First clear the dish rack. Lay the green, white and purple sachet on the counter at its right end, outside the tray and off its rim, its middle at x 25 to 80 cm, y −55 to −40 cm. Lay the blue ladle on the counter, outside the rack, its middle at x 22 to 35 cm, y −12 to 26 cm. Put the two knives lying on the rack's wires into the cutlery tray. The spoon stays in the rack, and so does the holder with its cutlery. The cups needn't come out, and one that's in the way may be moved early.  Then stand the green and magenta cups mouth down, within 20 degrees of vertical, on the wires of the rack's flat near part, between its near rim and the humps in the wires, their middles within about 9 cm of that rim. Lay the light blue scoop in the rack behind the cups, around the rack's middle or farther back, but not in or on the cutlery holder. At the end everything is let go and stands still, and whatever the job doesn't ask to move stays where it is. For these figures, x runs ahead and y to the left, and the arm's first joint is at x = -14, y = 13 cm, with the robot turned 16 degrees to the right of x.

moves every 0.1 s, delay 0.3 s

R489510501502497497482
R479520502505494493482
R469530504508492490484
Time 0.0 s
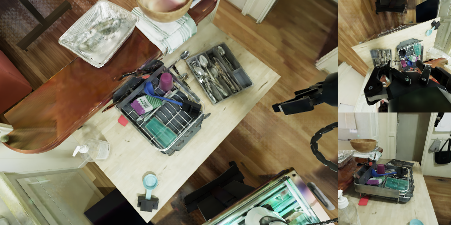C575 R578616289473596511415481452085e619557164

R465536505509490488495
R466537505510490488500
R467536505510491488500
R468535506510492488500
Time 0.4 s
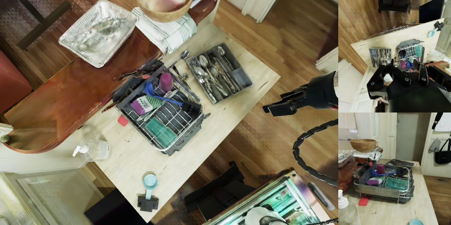C575 R571622290479597513417490445066e618556165

R468534506510492488500
R467533506510492488500
R467533506510491488500
R467533507510491488500
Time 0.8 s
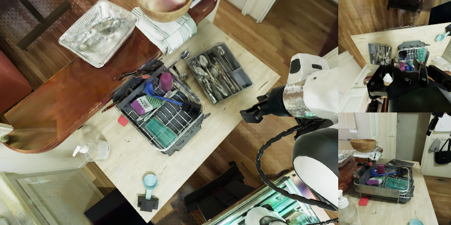C575 R560633291488597520423504436066e615555168

R467534507510491488500
R466534507510492489500
R465534507510492489500
R465533508510492489500
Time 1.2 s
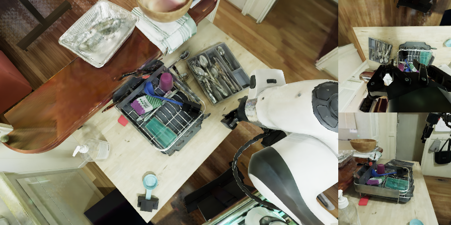C575 R550643291498596528432519429066e610554172

R465533508510491489500
R466533509510491490500
R466533510509491490500
R466533512509492490500
